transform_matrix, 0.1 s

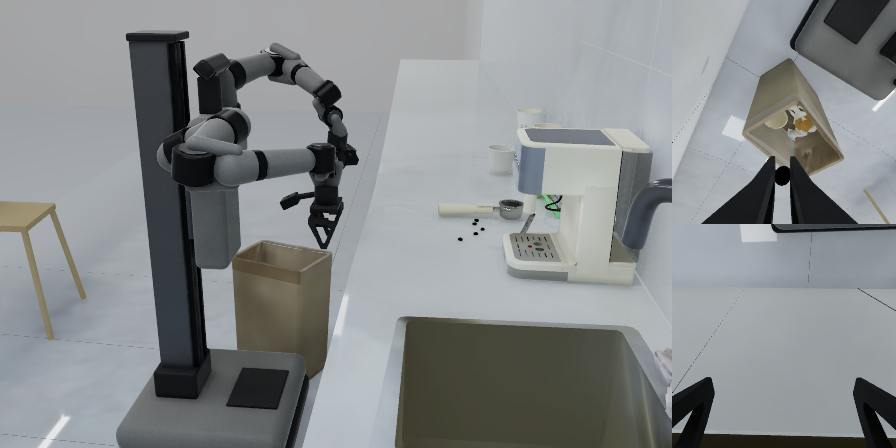R 308 -190 -15, 0 -1 -100, 3 100 -1, 89. L 285 195 28, -10 7 -99, -86 -50 5, 9. Camera 484 -1691 573, -9 93 -34, 99 10 0
right matrix: -0.999 0.032 0.000 0.308 0.032 0.999 -0.015 -0.190 0.000 -0.015 -1.000 -0.015; gripper: 0.089
left matrix: 0.493 -0.864 -0.100 0.285 -0.863 -0.500 0.067 0.195 -0.108 0.053 -0.993 0.028; gripper: 0.009

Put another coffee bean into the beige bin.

left matrix: 0.498 -0.859 -0.116 0.285 -0.859 -0.507 0.068 0.200 -0.117 0.066 -0.991 0.016; gripper: 0.003
